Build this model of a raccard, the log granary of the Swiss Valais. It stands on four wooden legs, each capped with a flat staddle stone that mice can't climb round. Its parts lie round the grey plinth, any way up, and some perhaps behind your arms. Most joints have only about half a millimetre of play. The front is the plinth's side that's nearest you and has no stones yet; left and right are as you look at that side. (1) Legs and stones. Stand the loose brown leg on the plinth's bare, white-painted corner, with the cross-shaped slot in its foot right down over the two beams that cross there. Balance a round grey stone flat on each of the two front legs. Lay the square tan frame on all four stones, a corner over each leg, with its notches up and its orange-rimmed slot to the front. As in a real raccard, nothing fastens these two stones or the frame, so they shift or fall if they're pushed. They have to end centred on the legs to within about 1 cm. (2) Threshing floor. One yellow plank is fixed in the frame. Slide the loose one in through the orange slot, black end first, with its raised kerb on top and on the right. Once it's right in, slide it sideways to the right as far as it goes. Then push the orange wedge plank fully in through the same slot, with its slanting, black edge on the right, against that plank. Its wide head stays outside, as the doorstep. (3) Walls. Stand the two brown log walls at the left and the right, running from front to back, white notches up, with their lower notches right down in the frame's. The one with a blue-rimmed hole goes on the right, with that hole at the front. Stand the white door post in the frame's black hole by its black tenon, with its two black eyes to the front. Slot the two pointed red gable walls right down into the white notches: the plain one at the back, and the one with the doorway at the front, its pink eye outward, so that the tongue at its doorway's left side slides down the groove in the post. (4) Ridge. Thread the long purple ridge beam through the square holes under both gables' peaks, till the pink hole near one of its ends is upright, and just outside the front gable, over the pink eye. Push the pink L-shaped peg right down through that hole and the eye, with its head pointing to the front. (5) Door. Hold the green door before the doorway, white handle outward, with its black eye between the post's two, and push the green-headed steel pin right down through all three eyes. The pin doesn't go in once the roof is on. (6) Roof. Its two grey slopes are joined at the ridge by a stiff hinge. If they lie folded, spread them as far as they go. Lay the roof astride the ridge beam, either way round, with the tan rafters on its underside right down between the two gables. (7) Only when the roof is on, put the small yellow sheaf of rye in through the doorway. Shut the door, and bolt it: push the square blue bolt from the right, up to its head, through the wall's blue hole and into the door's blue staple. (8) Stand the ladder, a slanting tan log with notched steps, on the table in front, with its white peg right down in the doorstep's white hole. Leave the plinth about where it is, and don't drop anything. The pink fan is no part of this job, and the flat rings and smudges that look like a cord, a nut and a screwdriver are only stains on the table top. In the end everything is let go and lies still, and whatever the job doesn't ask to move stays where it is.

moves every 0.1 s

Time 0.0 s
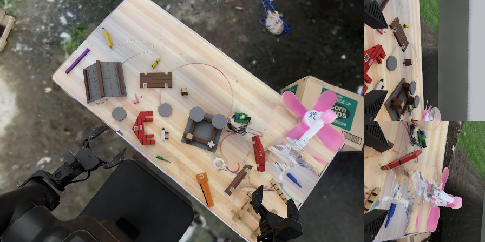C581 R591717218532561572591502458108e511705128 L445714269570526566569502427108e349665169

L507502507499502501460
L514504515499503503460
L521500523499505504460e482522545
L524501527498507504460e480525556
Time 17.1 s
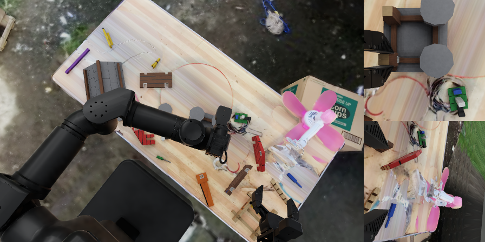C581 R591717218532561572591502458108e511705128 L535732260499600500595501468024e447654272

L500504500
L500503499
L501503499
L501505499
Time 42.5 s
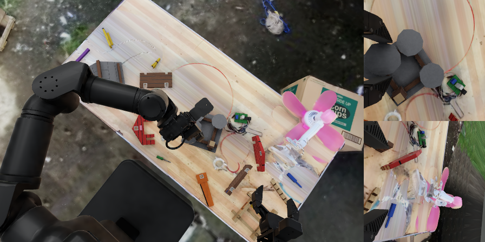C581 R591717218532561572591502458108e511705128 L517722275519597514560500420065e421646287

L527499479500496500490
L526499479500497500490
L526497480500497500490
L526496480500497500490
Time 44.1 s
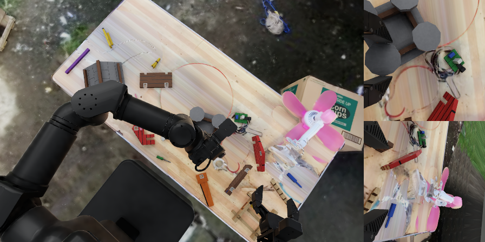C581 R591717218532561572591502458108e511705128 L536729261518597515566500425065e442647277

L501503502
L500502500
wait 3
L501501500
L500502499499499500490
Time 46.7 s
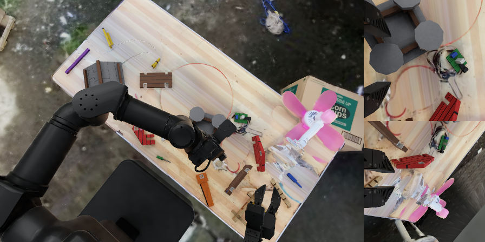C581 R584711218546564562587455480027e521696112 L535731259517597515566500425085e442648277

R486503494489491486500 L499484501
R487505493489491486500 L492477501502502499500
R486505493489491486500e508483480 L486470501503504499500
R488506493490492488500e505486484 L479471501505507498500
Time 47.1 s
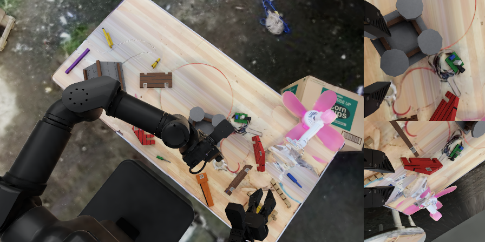C581 R579711215554561558575434500027e527688102 L530721259518597517563502423085e437644281

R488507495492492491500 L474475502506510497500
R492505495493494492500 L472480502506511498500e474477513
R493504494492494490500 L472480503507511498500e474474511
R492505494491492489500 L471479504509513498500
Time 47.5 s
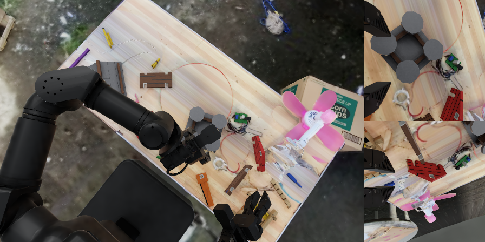C581 R577712213557559557564424515027e531682098 L519713260524594523550508414085e426636286

R492506494493494492500e504489490 L476484503507510498500
R493505494493494492500e501491492 L476484502506510498500
R493507493492493491500 L471482502507512498500
R494507494493494492500 L476484502506510498500e474482504
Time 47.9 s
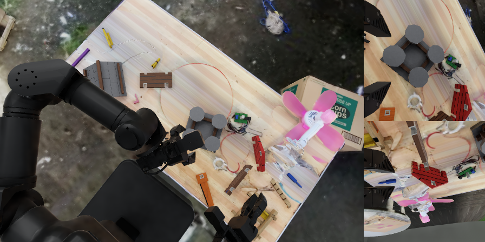C581 R575713211560557556553419526027e533677095 L509708261530591527538515409085e416632288

R494507493492494491500 L476484501505509498500e474482502
R494506493491492489500 L472481504507510498500
R495507494492494493500 L479485503505507499500
R495507493492494492500e504490496 L484488501503505499500
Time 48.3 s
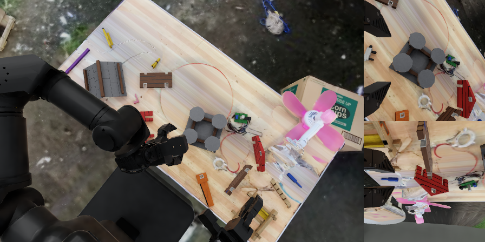C581 R573714208562555556539417539027e538671094 L500702261535588530527521406085e406626289

R495505492490492488500e505487495 L483488502503505499500
R493510490488490488500 L490491502502502499500
R493510491488490488500 L499495501
R493508490488490488500 L501498501
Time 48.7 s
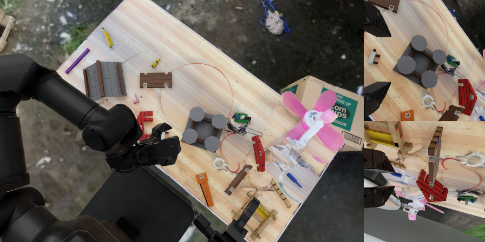C581 R571715205565550557515418556027e542664093 L495699261537588531523523406085e401625289

R493509490488490488500 L501498501
R494509490488490488500 L501498501
R494510489488490488500 L501498501
R494509489488490488500 L501498501
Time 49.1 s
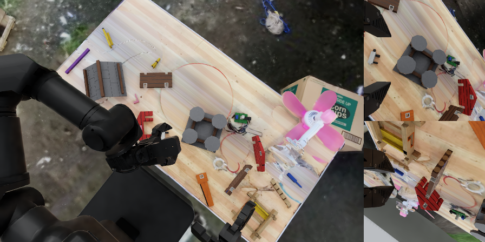C581 R569718201566547558491428569027e546657093 L495699261537588531523523406085e401625289

R494510489487490488500 L500498501
R494509489487490489500 Le499494499
R495509489488490489500 Le499494499
R495508489488489489500
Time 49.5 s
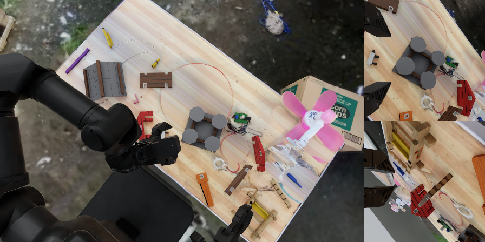C581 R567720198566546560472442576027e550652094 L495698262538587531524524406085e401624289

R494510488487489489500 L500501498
R494509489487489489500 L500501498
R494510488487490489500
R494509488487490489500
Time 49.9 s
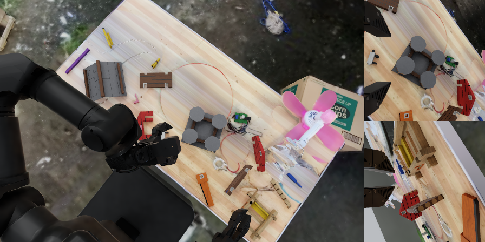C581 R565723194564546562449465579027e555644098 L496698261538587531524524406085e401624289

R494510487487489490500
R494510487486489490500
R494511486486489490500
R496512489487489490500
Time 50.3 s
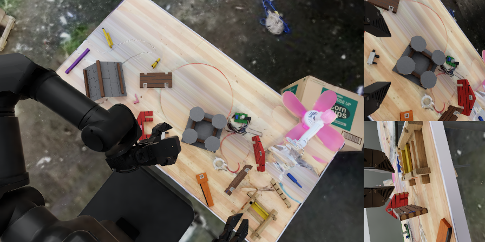C581 R562727189561549563434489574027e558637102 L495699261537587531523524406085e401624289

R498513491487490491500
R500508495492494495500
R502504501498498498500
R504504504
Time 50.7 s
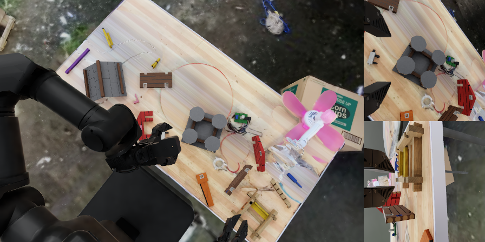C581 R562730188560550562428500569027e560635104 L495699261537587531523524406085e401624289

R505504505
R506503505
R506503505
R506503505
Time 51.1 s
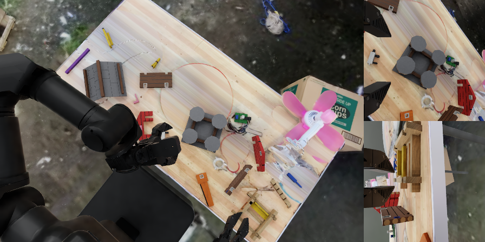C581 R564732189560551562428500569027e559637103 L495699261537587531523524406085e401624289

R504501504
R502500502
hold
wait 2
R506504507
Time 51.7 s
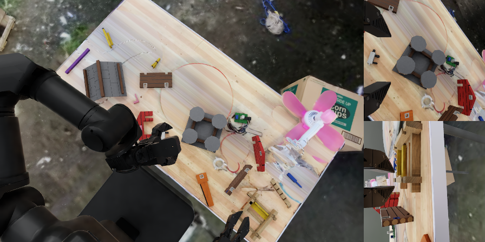C581 R565733190560551562428500569027e558638102 L495699261537587531523524406085e401624289

R511509512
R510505509
R509504508
R508506508
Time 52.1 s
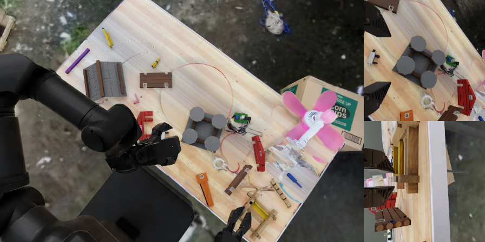C581 R568736194560551562428500569027e556642100 L495699261537587531523524406085e401624289

R509505508
R508504507
R506503506
R505502505
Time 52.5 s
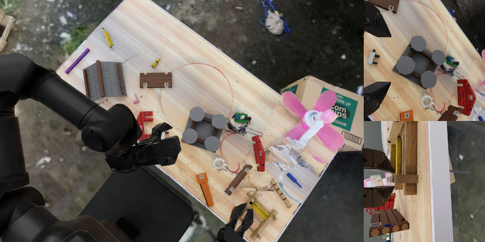C581 R571738197560550562428500569027e555645098 L495699261537587531523524406085e401624289

R505502505
R506503505
R506503505
R504501503
